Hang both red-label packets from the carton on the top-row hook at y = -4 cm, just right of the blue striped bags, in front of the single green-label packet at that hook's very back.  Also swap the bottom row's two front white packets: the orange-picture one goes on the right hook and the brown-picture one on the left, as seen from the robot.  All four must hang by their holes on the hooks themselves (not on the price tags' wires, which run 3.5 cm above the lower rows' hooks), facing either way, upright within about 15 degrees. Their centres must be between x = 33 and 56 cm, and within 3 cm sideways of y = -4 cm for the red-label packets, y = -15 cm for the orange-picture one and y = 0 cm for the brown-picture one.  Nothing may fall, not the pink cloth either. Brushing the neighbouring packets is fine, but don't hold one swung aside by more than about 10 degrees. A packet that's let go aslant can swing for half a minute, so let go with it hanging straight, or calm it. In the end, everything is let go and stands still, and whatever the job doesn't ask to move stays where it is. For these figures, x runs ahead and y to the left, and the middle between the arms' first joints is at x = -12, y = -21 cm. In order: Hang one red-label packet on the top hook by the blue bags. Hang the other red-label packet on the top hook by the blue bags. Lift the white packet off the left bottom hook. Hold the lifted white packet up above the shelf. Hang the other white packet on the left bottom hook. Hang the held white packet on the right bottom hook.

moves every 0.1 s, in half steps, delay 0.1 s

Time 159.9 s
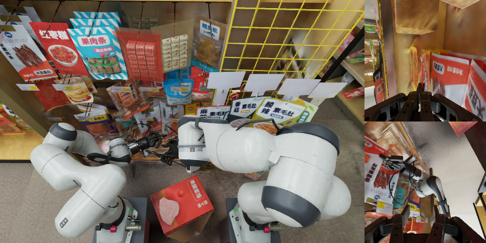C560 R475744353430566526466500406050e562610285 L478809409591491540461505592002e371711341

hold
hold
hold
hold
L500498497
L500498497500500500520
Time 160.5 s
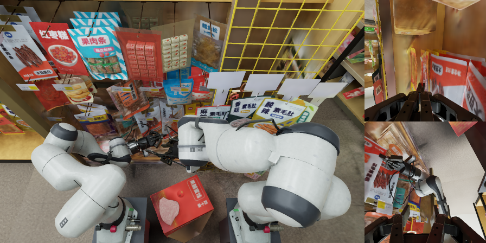C560 R475744353430566526466500406050e562610285 L478809410591491540460504592002e372711341

L500498497500500500520
L500498497500500500520
L500500497498500501508e510484515
L493502495e509482516
L488504492
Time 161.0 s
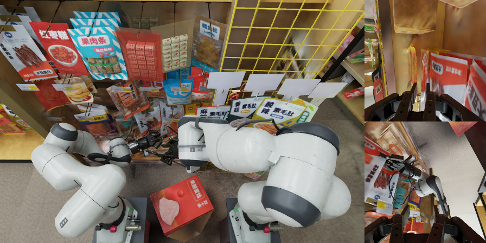C560 R475744353430566526466500406050e562610285 L478809410591490540460505592022e372711341

L470504486
L454504486
L445500475
L442498465
L452490446500502503540
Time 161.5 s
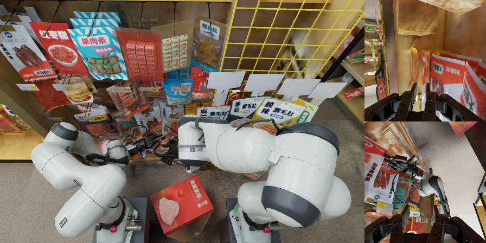C560 R475744353430566526466500406050e562610285 L473810407591491540460505592022e371710341

L461480426500502503540
L474464407501506504540
L482452400501508507540
L486452418501508507539e452440459
L486444421502512512526e452428459
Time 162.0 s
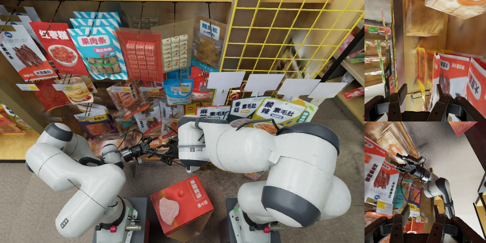C560 R475744353430566526466500406050e562610285 L469810397591491540460505592062e368706339

L487442422503514516514
L488444429501514517500
L492446434501514517500
L495458447500512516500e470436465
L495470457500510513500e471454462
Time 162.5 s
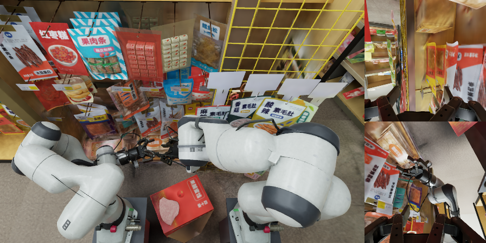C560 R475744353430566526466500406050e562610285 L467801386593494536464503593088e362696334

L494480471501506510500
L493488480500504506500
L493494485498504504500
L494496487497504505500
L495496488497504505500
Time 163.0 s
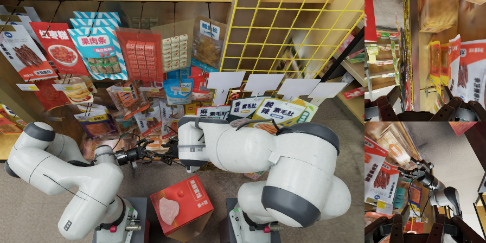C560 R475744353430566526466500406050e562610285 L467798382594497533467500594088e360692331

L495496488497504505500
L495494491
L494494492
L493494495
L497496497
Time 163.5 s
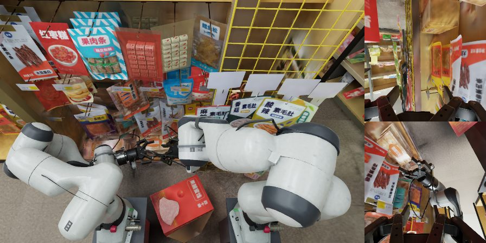C560 R475744353430566526466500406050e562610285 L467798381595500532468500595088e359691330

hold
hold
L504504502
L501504502
L501504502
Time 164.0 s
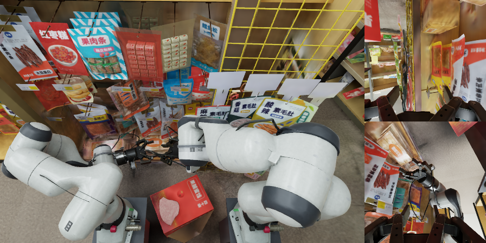C560 R475744353430566526466500406050e562610285 L467797381595500531469501595088e358690329

L501504502
L501504502
L501504502
L501504502
L501504502
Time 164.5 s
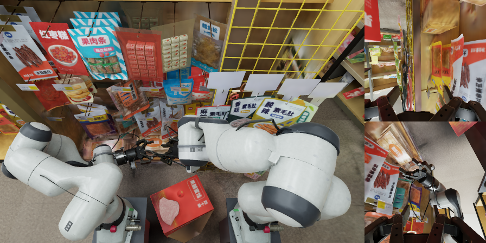C560 R475744353430566526466500406050e562610285 L467797381595500531469501595088e358690329

L501504502
L501504502
L501504502
L501504502
L501504502
L501504502
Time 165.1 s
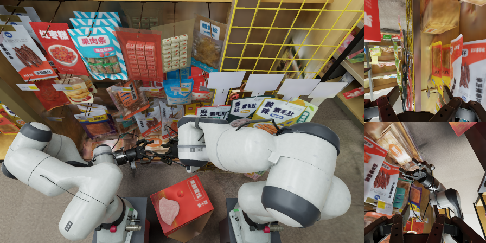C560 R475744353430566526466500406050e562610285 L467797381595500531469501595088e359690329

L501504502
hold
hold
hold
hold
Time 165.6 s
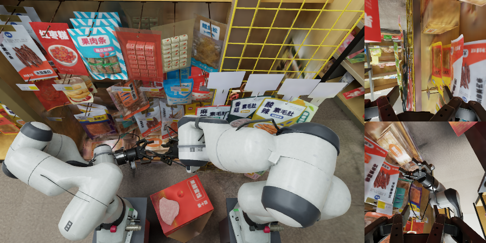C560 R475744353430566526466500406050e562610285 L467797381595500531469501595088e359690330

hold
hold
hold
hold
hold
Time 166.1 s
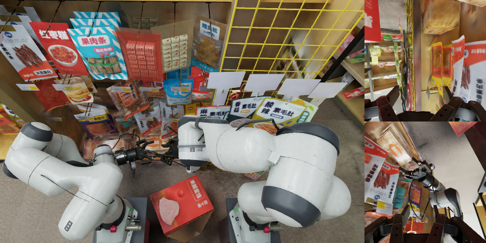C560 R475744353430566526466500406050e562610285 L467798381595500531469501595088e359690330

hold
hold
hold
hold
hold
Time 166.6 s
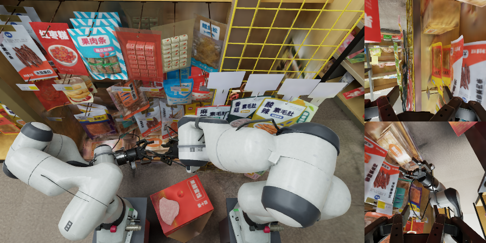C560 R475744353430566526466500406050e562610285 L467798381595500531469501595088e359690330

hold
hold
hold
hold
hold
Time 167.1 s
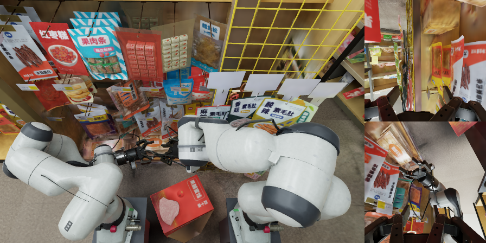C560 R475744353430566526466500406050e562610285 L467798381595500531469501595088e359690330

hold
hold
hold
hold
hold
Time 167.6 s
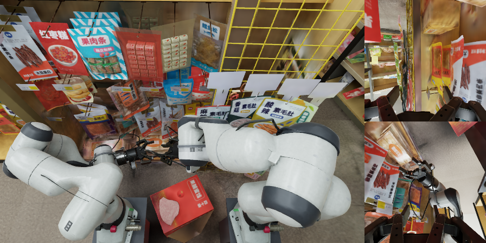C560 R475744353430566526466500406050e562610285 L467798381595500531469501595088e359690330

done
